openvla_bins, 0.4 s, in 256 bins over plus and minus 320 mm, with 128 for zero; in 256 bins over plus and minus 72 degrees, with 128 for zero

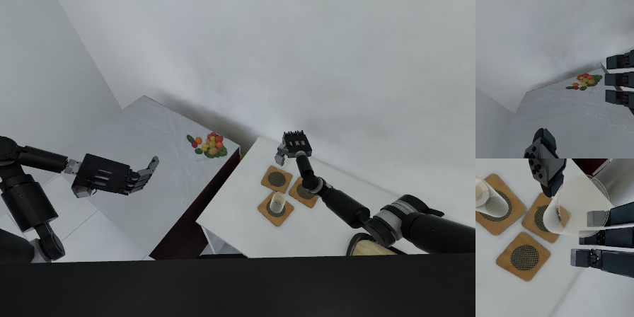R 236 3 1046, 1 74 68, -62 54 -58, 35, tips -109 -56 137, -120 -124 123, -89 -136 129, -53 -136 120. L -437 25 757, -33 -54 78, 94 -21 26, 114, tips -112 41 144, -161 174 130, -136 197 129, -110 216 121. Base. Camera 1058, 0 -59 -81

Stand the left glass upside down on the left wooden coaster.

125 126 128 127 128 127 74 128 128 128 128 128 128 128 128 128 128 128 128 128 128 128 128 128 128 255 128 128 128 128 128 128 128 128 128 128 128 128 128 128 128
